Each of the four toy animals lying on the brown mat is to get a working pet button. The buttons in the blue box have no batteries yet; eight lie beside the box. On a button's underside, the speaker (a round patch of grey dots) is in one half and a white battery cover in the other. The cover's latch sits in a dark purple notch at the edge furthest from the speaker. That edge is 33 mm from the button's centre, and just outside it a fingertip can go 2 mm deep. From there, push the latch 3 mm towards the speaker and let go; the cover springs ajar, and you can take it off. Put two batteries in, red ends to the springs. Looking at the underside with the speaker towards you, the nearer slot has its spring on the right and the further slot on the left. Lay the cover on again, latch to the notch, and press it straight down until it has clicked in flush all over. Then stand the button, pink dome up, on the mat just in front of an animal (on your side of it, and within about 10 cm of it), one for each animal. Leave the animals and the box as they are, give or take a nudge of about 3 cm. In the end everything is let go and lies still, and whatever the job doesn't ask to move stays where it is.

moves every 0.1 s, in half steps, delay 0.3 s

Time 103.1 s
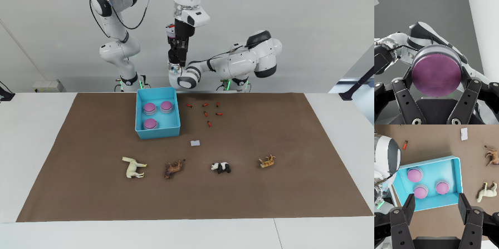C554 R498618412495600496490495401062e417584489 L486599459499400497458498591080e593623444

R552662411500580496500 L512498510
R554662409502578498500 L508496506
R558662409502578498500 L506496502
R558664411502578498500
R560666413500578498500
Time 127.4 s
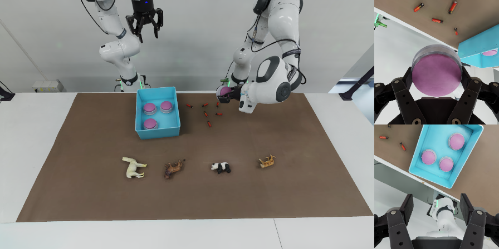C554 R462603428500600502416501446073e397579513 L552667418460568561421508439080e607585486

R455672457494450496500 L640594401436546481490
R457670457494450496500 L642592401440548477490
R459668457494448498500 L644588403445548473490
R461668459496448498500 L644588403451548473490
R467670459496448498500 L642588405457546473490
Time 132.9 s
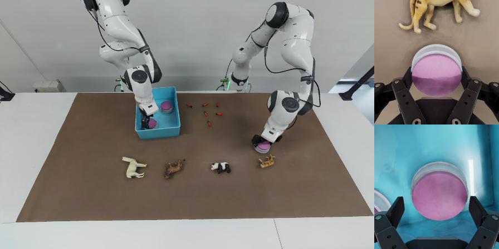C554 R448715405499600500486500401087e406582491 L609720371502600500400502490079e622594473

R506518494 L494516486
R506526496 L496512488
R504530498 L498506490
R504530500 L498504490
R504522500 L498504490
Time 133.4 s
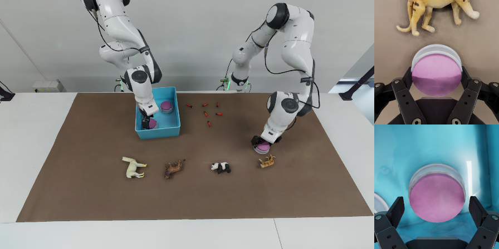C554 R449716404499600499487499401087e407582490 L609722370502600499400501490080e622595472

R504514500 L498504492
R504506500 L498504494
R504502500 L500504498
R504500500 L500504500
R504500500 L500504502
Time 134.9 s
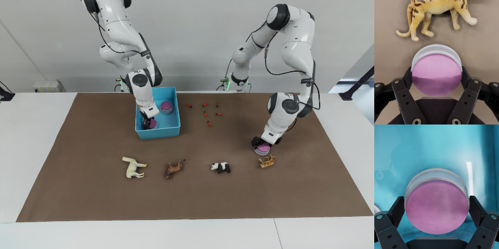C554 R449720404500600499486499401083e408583488 L609722369501600498400501490081e623596472

R500500500500500500460 L502490498
L502488500
L502490502
L500492504
L500492506
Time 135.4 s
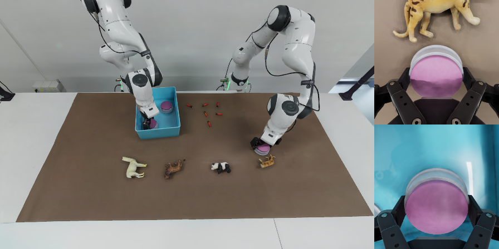C554 R449720404500600499486499401080e408583488 L609724369500600499400500490087e624597471

L500494506
R500482500 L502494506
R502464500 L502494506
R504430500 L502474504
R506396504 L500456504
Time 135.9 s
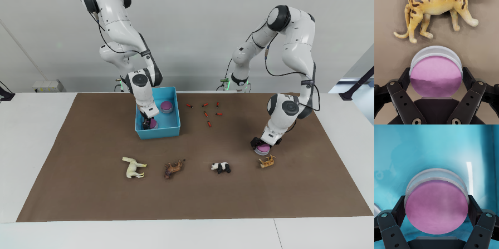C554 R449720404500600499486499401080e408583488 L609723369501600499400501491087e623597471

R512352516504500500490 L500424504
R517324528506500500490 L496400504
R531314559518502498490 L496378512500502504500
R542318583530502497490 L496366518500506504500
R552336611548502495490 L489368538500520504500
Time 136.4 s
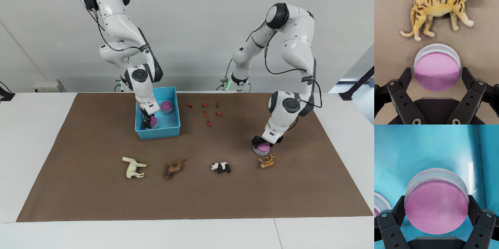C554 R451709403500600501487501401080e406581493 L609717368503600499401503490087e621594473

R558354623560500495490 L481374556500532504500
R561370629570500493490 L475384571500546504500
R563380627576500496490 L474394585500554502500
R566384621580498496490 L476400594500558500500
R568386615582498498490 L478402596498560498500
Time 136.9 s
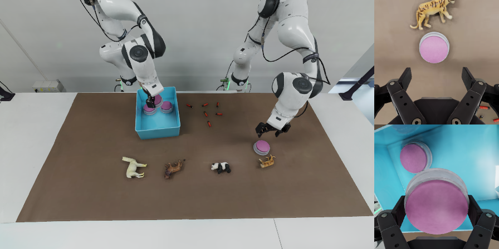C554 R461679421505596526487527405080e401579502 L606692372501600500400501499087e611586486

R572384607584498498490 L478402594498562496500
R572380601586498500490 L480400592496562498500
R572374595588498502490 L478400590496562500500
R572370589588498504490 L474400585496562502500e440510605
R570370579588496506490 L470402583496562504500e458512599
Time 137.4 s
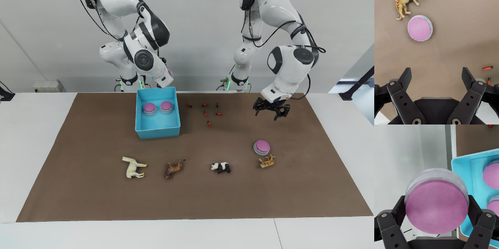C554 R474657448512569571494572431080e406581495 L599672387500600502407500536087e591582504

R569372571588494506490 L466404581496564506500
R567376557588492504490 L462406577496564508500
R563380549586490504490 L462404575498564508500
R559386535586488502490 L461400571498564506500
R556390525586488502490 L459398569498566508500
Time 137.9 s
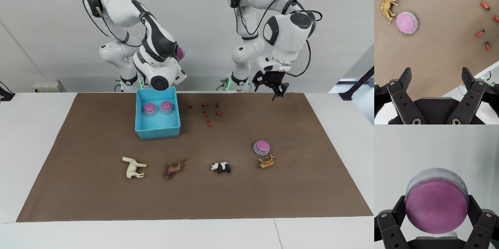C554 R492630466516512598501599488080e415586483 L594649405503600502430501572087e579584523

R552400515588488502490 L457396565498566508500
R546410505588486502490 L457396563498566508500
R540422493588486500490 L455396561498566508500
R536430483588484498490 L455396559498566508500e533498529
R533444469588484498490 L455396555498568506500e540496519
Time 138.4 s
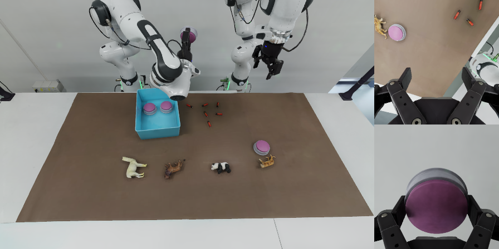C554 R505610469514462591508592538080e421590476 L587631419503600502460500592087e578586535

R529454461588484496490 L457394553500568506500
R523470448586484494490 L461398547500564504500
R519480440584484492490 L463400541500558502500
R513498438578484492490 L467412529500546502500
R511510440572482491490 L472422519500536502500
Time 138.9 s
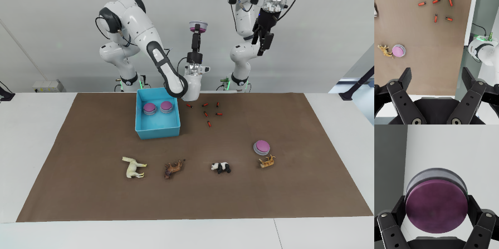C554 R516597462509416554513555583079e428594473 L578611434501600501498499600087e582587541

R505522454556482491490 L478436508502526502500
R501530468542484493490 L480448500502518502500
R494522484524484492490 L488468486504514502500
R490512494510484494490e498512480 L494484478504512502500
R488502502502484494490e494506486 L497494472504510502500
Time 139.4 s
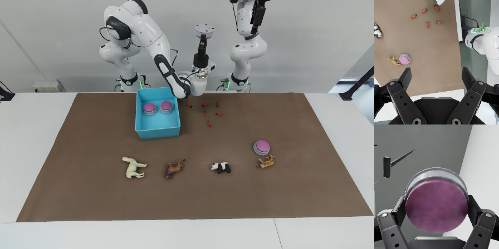C554 R521597449504400507515508599079e432598470 L571595444501600499520501598087e584586542

R488494508498484496490 L499500472504508502500
R490494514496484496490 L499502474502508502500
R492494518496484496490 L498502476502508502500
R494494520496486498490 L498500478502508502500
R494496514496490498490 L498500482
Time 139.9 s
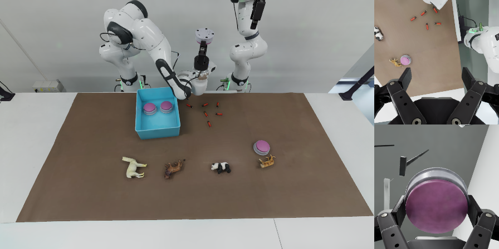C554 R521600446502400498515498599079e432600467 L570592445500600500522500598087e585585540

R496498508496494500490 L500500488
R496500502 L500500494
hold
hold
hold
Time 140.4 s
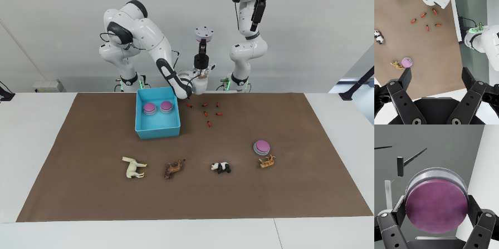C554 R521599448501400500508500600079e432600467 L570592442499600502525499597087e587584537

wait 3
L502502504
L502502504
L502502504
L502502504
R500498504 L502502504
R502498504 L502504502
R502498504 L502504502
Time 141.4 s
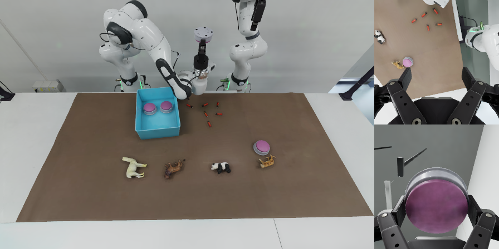C554 R520600448501400500508500600079e432600467 L570591442500600501526499597087e587584537

R502498504 L502504500
R500498504
hold
hold
hold
